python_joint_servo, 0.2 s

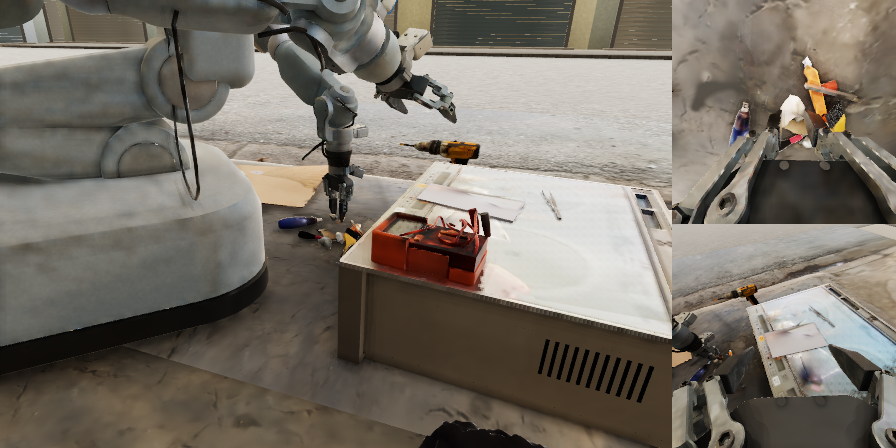R joints -123 68 69 135 29 -28 -28, 298 -323 372, 78 24 -59, 28 -96 -2, 101. L joints 16 -64 70 -86 -138 -2 -62, 307 52 44, 0 1 -100, 28 -96 -1, 28. Camera -196 -961 512, 40 82 -40, 90 -44 0
right.servo_j([-2.149, 1.180, 1.212, 2.364, 0.505, -0.480, -0.497])
right.gripper.move(0.101)
left.servo_j([0.278, -1.119, 1.228, -1.496, -2.411, -0.029, -1.088])
left.gripper.move(0.028)

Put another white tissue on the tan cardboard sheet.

left.servo_j([0.229, -1.072, 1.203, -1.622, -2.440, -0.052, -1.163])
left.gripper.move(0.022)
